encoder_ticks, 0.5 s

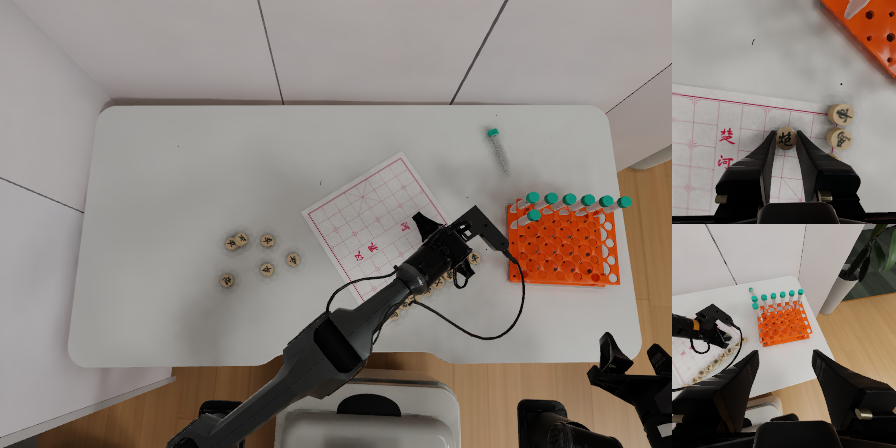R joints -19 24 -34 2 56 -2, 164 -351 272, 72 -17 -67, -24 -97 -2, 67. L joints -48 155 -133 -3 56 3, 368 -143 17, 19 -23 -95, -78 -63 0, 25. Camera 210 92 938, 22 0 -98, -1 -100 0
1828,2326,1655,2074,2681,2020,67,1500,3812,530,2020,2690,2088,25

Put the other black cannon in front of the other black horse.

1828,2326,1655,2074,2681,2020,68,1505,3775,535,2016,2720,2098,39
